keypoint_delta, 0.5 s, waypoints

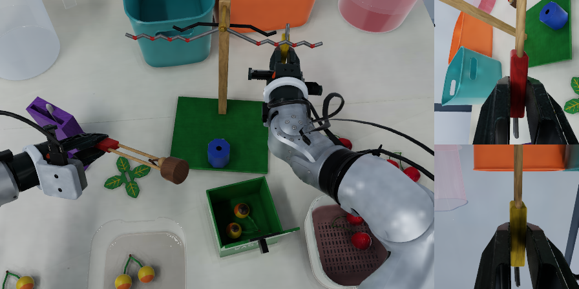R 107 479 411, 7 18 98, -100 2 7, 12. L -173 512 263, 73 38 57, 4 81 -59, 12. Camera 682, 0 89 45, 100 0 0

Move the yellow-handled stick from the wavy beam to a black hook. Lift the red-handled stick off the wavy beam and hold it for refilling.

R499500500490500500513499499 L486523491526453494517479485
